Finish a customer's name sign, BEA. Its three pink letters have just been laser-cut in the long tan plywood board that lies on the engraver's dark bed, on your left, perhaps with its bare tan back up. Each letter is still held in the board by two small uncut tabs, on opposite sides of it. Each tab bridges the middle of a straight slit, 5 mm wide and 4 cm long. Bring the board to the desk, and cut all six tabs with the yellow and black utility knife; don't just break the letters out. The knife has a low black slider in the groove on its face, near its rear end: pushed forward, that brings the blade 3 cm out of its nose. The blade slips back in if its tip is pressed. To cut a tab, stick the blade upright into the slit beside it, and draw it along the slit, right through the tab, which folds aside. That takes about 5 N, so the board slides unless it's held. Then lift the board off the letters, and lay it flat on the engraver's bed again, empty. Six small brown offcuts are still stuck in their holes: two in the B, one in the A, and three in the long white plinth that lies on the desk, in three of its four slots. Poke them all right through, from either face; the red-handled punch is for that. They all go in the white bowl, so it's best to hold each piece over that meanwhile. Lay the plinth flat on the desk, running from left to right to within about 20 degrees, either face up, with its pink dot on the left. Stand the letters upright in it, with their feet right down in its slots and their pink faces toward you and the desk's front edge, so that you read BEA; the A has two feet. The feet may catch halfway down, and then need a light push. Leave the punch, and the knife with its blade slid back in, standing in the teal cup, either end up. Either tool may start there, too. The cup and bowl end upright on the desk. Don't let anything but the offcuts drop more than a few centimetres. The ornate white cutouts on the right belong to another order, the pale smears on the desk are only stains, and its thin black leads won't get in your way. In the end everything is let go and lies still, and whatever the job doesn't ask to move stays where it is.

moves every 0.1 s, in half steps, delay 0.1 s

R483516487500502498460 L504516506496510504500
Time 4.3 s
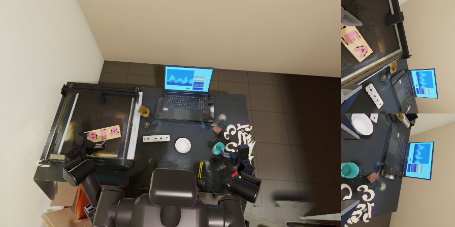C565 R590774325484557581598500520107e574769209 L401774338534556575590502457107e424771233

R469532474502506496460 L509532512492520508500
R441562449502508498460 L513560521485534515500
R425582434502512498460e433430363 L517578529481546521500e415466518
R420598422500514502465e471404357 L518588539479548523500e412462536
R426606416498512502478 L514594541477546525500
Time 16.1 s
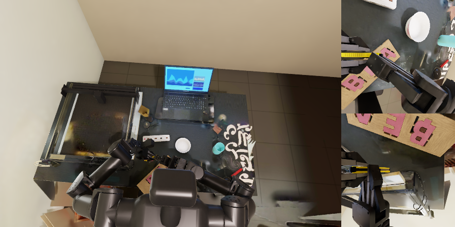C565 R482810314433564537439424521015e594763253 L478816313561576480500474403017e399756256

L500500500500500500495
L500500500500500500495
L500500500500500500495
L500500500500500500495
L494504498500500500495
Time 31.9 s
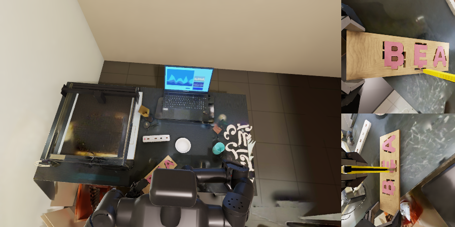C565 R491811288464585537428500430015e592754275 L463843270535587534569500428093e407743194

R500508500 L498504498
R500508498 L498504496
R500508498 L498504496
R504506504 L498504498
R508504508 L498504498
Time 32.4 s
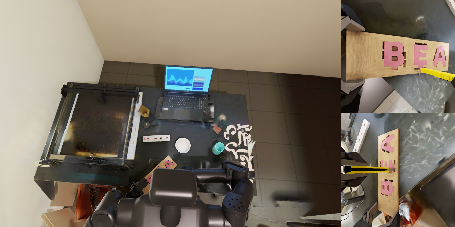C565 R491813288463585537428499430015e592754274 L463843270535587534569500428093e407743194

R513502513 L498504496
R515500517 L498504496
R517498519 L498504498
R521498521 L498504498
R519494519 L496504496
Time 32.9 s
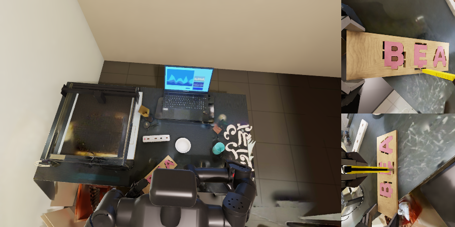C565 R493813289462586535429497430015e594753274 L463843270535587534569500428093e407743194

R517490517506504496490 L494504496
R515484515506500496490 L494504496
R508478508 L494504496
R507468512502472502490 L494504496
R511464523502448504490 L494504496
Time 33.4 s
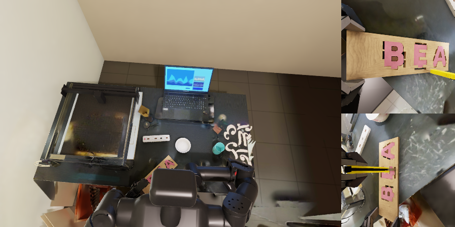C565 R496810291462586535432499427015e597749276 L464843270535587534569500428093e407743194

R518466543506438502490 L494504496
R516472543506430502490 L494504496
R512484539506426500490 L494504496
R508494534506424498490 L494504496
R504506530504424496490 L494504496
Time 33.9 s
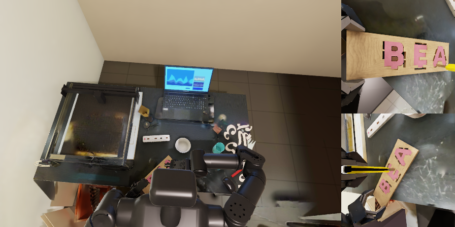C565 R498805297445584506487499401015e602733287 L464843270535587534569500428093e407743194

R499512528504422496490 L494504496
R499522522504442494490 L494504496
R499528516504460494490 L494504496
R496520506502480498490 L494504496
R500514504 L494504496
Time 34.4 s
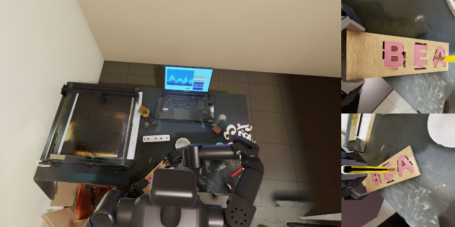C565 R497809302452585479539500408015e596722296 L464843270535587534569500428093e407743194

R500506500 L494504496
L494504496
L494504496
L494504496
L494504496
L494504496
L494504496
L494504496
R502500500 L494504496
R504498500 L494504496
R504500500 L494504496
R502502500 L494504496
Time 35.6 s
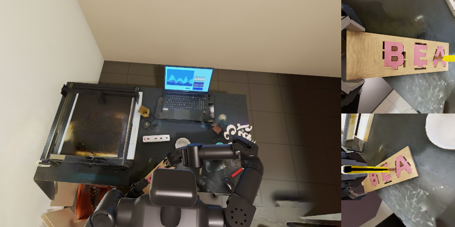C565 R498811302452585479540500408015e595722296 L464843270535587534569500428093e407743194

L494504496
L494504496
L494504496
L494504496
L494504496
L494504496
L494504496
L494504496
R502498500 L494504496
R504496500 L494504496
R502498498 L494504496
R498500498 L494504496
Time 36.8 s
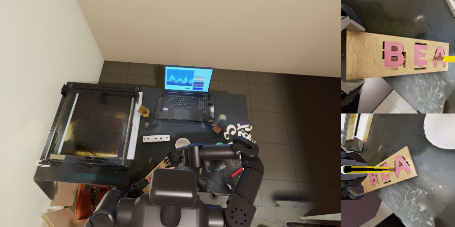C565 R498811302452585479540500408015e596722296 L464843270535587534569500428093e407743194

L494504496
L494504496
L494504496
L494504496
L494504496
L494504496
L494504496
L494504496
R500504500 L494504496
R500508500 L494504496
R502508500 L494504496
R502508500 L494504496
R498506506 L494504496
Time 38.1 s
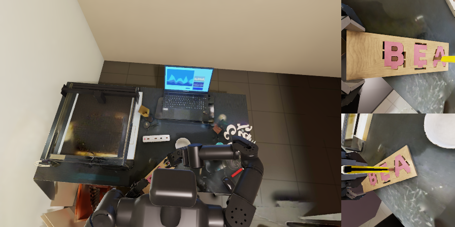C565 R498812302452585479540500408015e595723296 L464843270535587534569500428093e407743194

R495506510 L494504496
R493502514 L494504496
R493500516 L494504496
R491498522 L494504496
R489496527 L496504496
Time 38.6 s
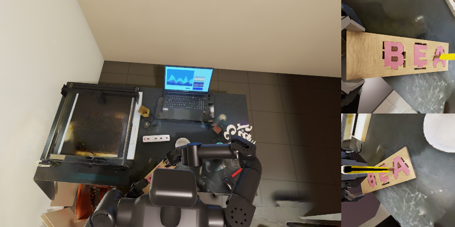C565 R497813304453585478541499409015e593723297 L463843270535587534570500428093e407743194

R489490523 L496504496
R491486512 L496504494
R494480506500498500490 L496504494
R496474502 L496504496
R508462506500480500490 L498504496
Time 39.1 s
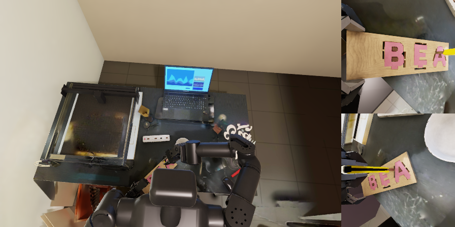C565 R496811307453585478541499409015e592722298 L463843270535587534570500428093e407743194

R522456505500462500490 L498504496
R537468518502454500490 L496504496
R541482520502448500490 L496504496
R543504522502446498490 L498504496
R541518520502446498490 L498504496
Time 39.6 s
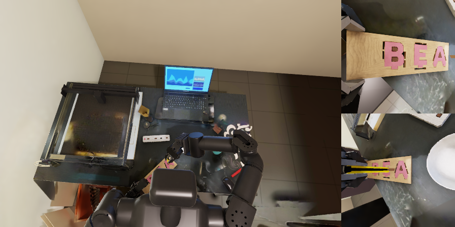C565 R503804308467585459578500437015e591716300 L463843270535587534570500428093e407743194

R531528516502460498490 L496504496
R521534511500474500490 L496504496
R510526503498486500490 L498504496
R506518502e484494507 L498504496
R502506500e490488506 L496504496
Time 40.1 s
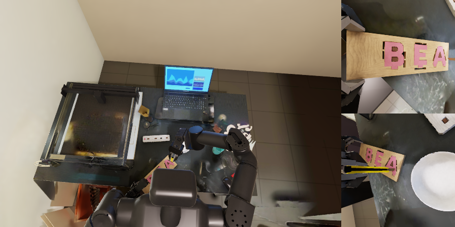C565 R508810310477585453590500456015e586718302 L463843270535587534570500428093e407743194

R504500504 L496504496
R500498504 L498504496
L498504496
L496504496
L496504496
L498504496
L498504496
R500500502 L496504496
L496504496
R500504502 L498504496
R500506500 L498504496
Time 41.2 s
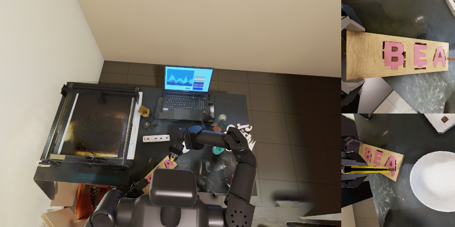C565 R508810311477585453590499456015e585717303 L463843270535587534570500428093e407743194

R500504498 L496504496
Re496492504 L496504496
Re496492504 L498504496
L498504496
L496504496
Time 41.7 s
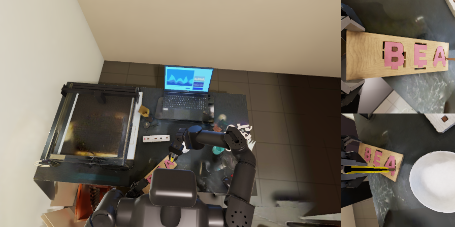C565 R508811310477585453590499456015e584717303 L463843270535587534570500428093e407743194

L496504496
L498504496
L498504496
R500504500 L496504496
R500508500 L496504496
R500510500 L498504496
R500510498 L498504496
R494508500 L496504496
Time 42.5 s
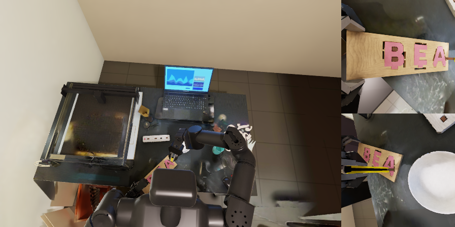C565 R508812311477585453590500456015e583717303 L463843270535587534570500428093e407743194

R488506503 L496504496
R482502505 L498504496
R480500507 L498504496
R480500509 L496504496
R480500509 L496504496
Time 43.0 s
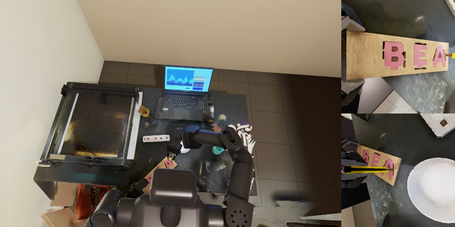C565 R505813312477585453590499456015e580718304 L463843270535587534570500428093e407743194

R486496507 L498504496
R492492504 L498504496
R496482500 L496504496
R496474498 L496504496
R483456471502510502490 L498504496
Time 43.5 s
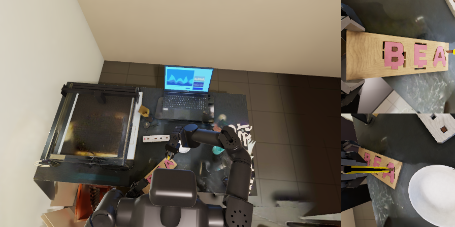C565 R503811313477585453590499456015e579718304 L463843270535587534570500428093e407743194

R467444444500520502490 L498504496
R452450414500522502490 L496504496
R443468405500526500490 L496504496
R441498395498524500490 L498504496
R439522397500524502490 L498504496
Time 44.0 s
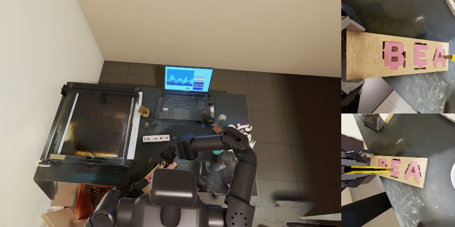C565 R490803295466586461576500435015e582713304 L463843270535587534570500428093e407743194

R452534414498516500490 L496504496
R465536436498510500490 L496504496
R483526471 L498504496
R495514482 L498504496
R500506496 L496504496
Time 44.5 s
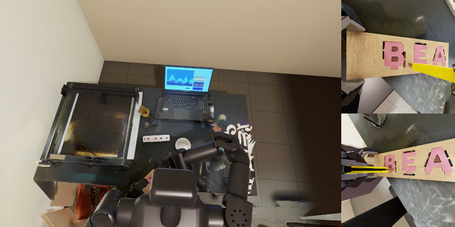C565 R483810282462586464569500428015e577721304 L463843270535587534570500428093e407743194

Re504512496 L496504496
Re504510496 L498504496
L498504496
L496504496
L496504496
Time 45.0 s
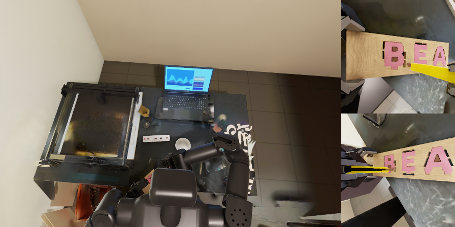C565 R483810282462586464569500428015e578721303 L463843270535587534570500428093e407743194

L498504496
L498504496
L496504496
R504490504500498500490 L496504496
R510480507500496500490 L498504496
R542464534500486500490 L498504496
R571452557500476500490 L496504496
R587478592502472500490 L496504496
R588506608502470500490 L498504496
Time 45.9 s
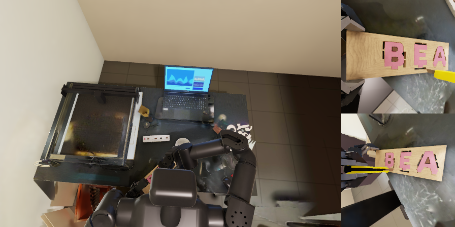C565 R495802291469584456582500442015e584715303 L463843270535587534570500428093e407743194

R578538610502476498490 L498504496
R561554601502480498490 L496504496
R535548560500488498490 L496504496
R513532529 L498504496
R502514508 L498504496
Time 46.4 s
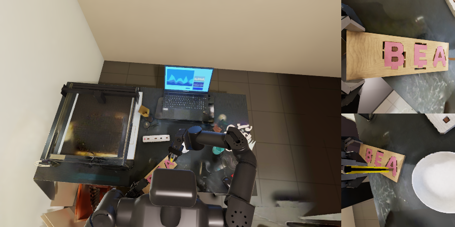C565 R508811310477585453590500456015e585717303 L463843270535587534570500428093e407743194

R502506502 L496504496
L496504496
L498504496
L498504496
L496504496
L496504496
L498504496
L498504496
R500500502 L496504496
R498500502 L496504496
L498504496
R498502500 L498504496
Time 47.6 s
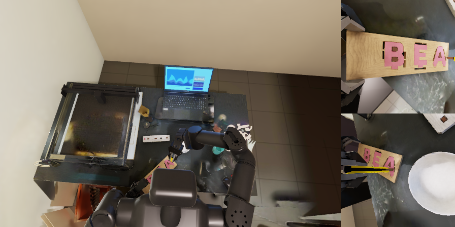C565 R508812311477585453590500456015e584718303 L463843270535587534570500428093e407743194

L496504496
L496504496
L498504496
L498504496
L496504496
L496504496
L498504496
L498504496
R500504500 L496504496
R500508500 L496504496
R500508500 L498504496
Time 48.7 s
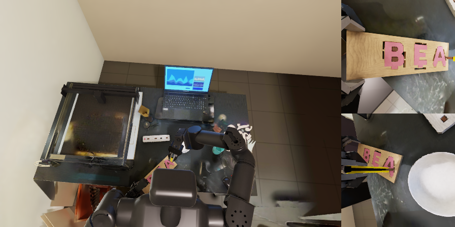C565 R508813311477585453590500456015e583718303 L463843270535587534570500428093e407743194

R500506500 L498504496
R502504500 L496504496
L496504496
Re496492504 L498504496
Re496492504 L498504496
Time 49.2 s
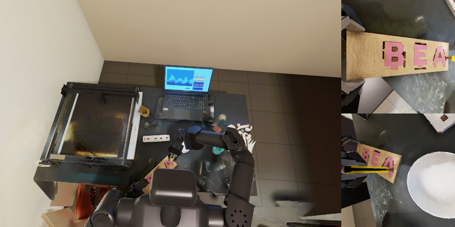C565 R507814311477585453590500456015e583719303 L463843270535587534570500428093e407743194

L496504496
L496504496
L498504496
L498504496
R494502502 L496504496
R490506503502498500490 L496504496
R486504505 L498504496
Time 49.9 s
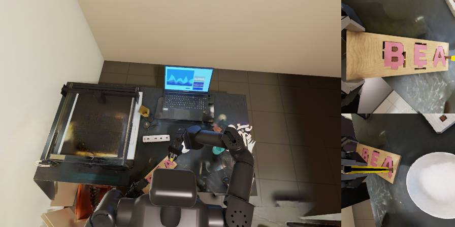C565 R507814311477585453590500456015e581718303 L463843270535587534570500428093e407743194

R484502507 L498504496
R478500509 L496504496
R473496511 L498504496
R479490511 L498504494
R484486509 L500504494
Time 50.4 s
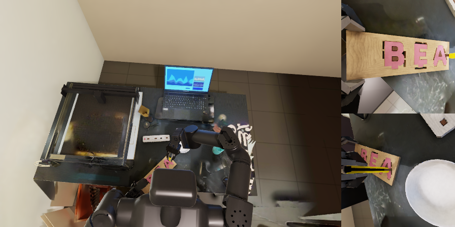C565 R504815312478585453590499457015e578719304 L463843270535587534570500428093e407743194

R494480506 L500504494
R496474500 L500504494
R479458473500510500490 L500504494
R461442448500520500490 L500504494
R446448419500522502490 L500504494
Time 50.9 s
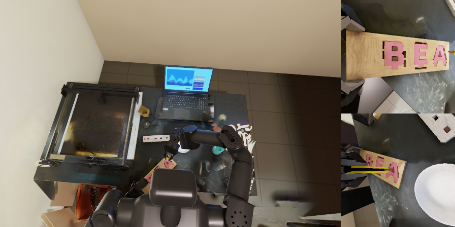C565 R499806308474585455586499449015e579716305 L463843270535587534570500428093e407743194

R441464405500526502490 L500504494
R443498393498526502490 L500504494
R443522395500524500490 L500504494
R458538412498516500490 L500504494
R471540435498510502490e481560489 L500504494
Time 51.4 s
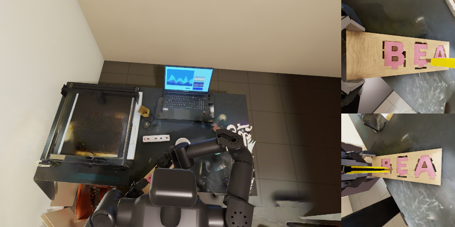C565 R484807286463586464571501430015e579716305 L463843270535587534570500428093e407743194

R488530469498506500490e495546488 L500504494
R493512480 L500504494
R496504498 L500504494
L500504494
L500504494
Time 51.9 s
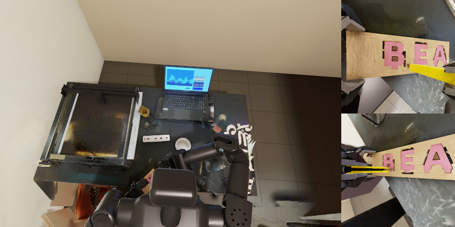C565 R483812282462585464569500428015e577723303 L463843270535587534570500428093e407743194

L500504494
L500504494
L500504494
L500504494
L500504494
R498500500 L500504494
R496500502 L500504494
R496502502 L500504494
R498504500 L500504494
L500504494
Re504510496 L500504494
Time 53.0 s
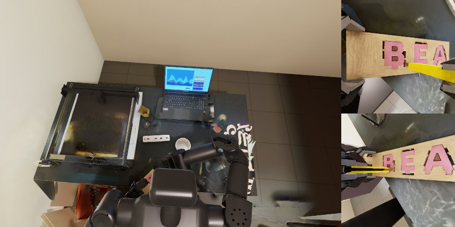C565 R482812282462585464570500428015e577723303 L463843270535587534570500428093e407743194

Re504508496 L500504494
L500504494
L500504494
L500504494
L500504494
L500504494
L500504494
L500504494
R500500502 L500504494
L500504494
R500504502 L500504494
R500506502 L500504494
R502506502 L500504494
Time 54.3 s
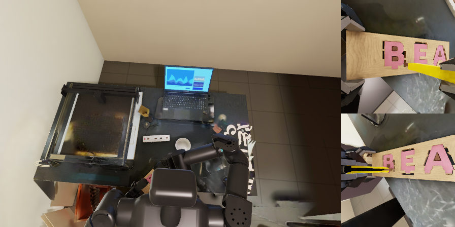C565 R482813282462585464570500428015e577725303 L463843270535587534570500428093e407743194

R502504502 L500504494
L500504494
L500504494
L500504494
L500504494
L500504494
L500504494
L500504494
R500504500 L500504494
R500508498 L500504494
R500510498 L500504494
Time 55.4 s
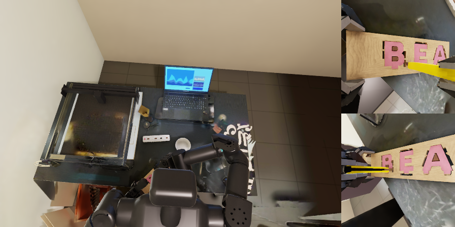C565 R482814283462585464570500428015e577725302 L463843270535587534570500428093e407743194

R498508498 L500504494
R494506502 L500504494
R490504506500498498490 L500504494
R487502511e490516497 L500504494
R483500513e494518494 L500504494
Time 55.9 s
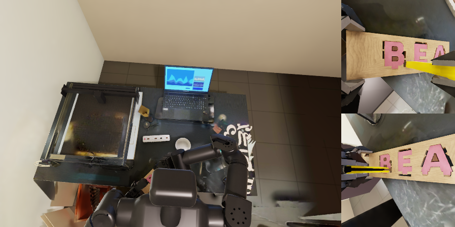C565 R482815283464586463570499429015e575726302 L463843270535587534570500428093e407743194

R483500515 L500504494
R481498519 L500504494
R483490521 L500504494
R489486517 L500504494
R497478510 L500504494
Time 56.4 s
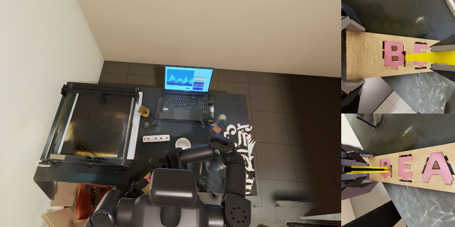C565 R478815286464585463570499429015e573728302 L463843270535587534570500428093e407743194

R498472506e512500497 L500504494
R479466485498500504490e504510496 L500504494
R458464460494500508490 L500504494
R453492450494498508490 L500504494
R458520452496500506490 L500504494
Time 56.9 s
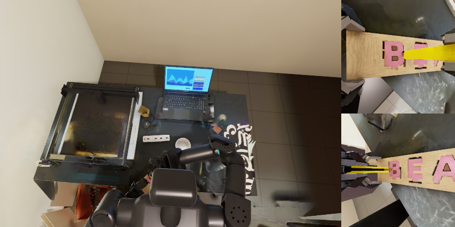C565 R473809281461584462570500429015e572730301 L463843270535587534570500428093e407743194

R478526469 L500504494
R493516486 L500504494
R498506500 L500504494
Re500510494 L500504494
Re502508496 L500504494
